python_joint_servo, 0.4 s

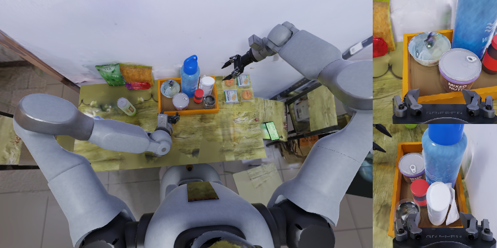R joints -140 -59 66 56 76 6 -63, 613 -205 233, 5 57 -82, 100 -8 0, 69. L joints 149 57 -67 -123 -120 -28 -55, 460 97 125, 69 -12 -71, -17 -98 0, 74. Camera 160 34 957, 25 -3 -97, -8 -100 1
right.servo_j([-2.439, -1.025, 1.152, 0.977, 1.319, 0.112, -1.099])
right.gripper.move(0.069)
left.servo_j([2.608, 0.999, -1.165, -2.150, -2.097, -0.490, -0.967])
left.gripper.move(0.074)

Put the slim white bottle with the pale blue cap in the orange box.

left.servo_j([2.484, 0.814, -1.024, -2.235, -2.013, -0.409, -0.850])
